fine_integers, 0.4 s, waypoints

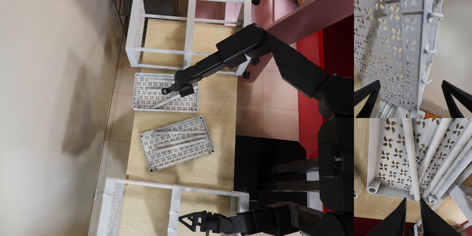R 502 -343 104, -8 -14 -99, 43 -90 10, 22. L 441 232 191, 92 0 -38, 38 1 92, 99. Camera 494 122 1285, 3 -26 -97, -99 -11 0
50202,-34269,10407,29407,6588,-1671,2160,44144,23226,19086,14793,14999,9957,9884

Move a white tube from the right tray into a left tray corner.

51620,-34193,8044,28213,7439,-4852,2206,44144,23226,19086,14793,14999,9957,9956
